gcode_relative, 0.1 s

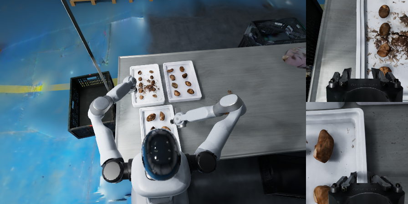R 422 -179 39, 34 1 -94, -1 -100 -2, 24. L 717 159 106, 34 3 -94, 4 -100 -2, 48. Camera -146 28 1374, 51 -3 -86, -9 -100 -2

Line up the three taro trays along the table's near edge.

T1 G91 G1 X-1.0 Y12.5 Z-0.4 A0.1 B0.1 C0.1 S13.4
T2 G91 G1 X0.0 Y0.0 Z0.0 A0.0 B0.0 C0.0 S49.3
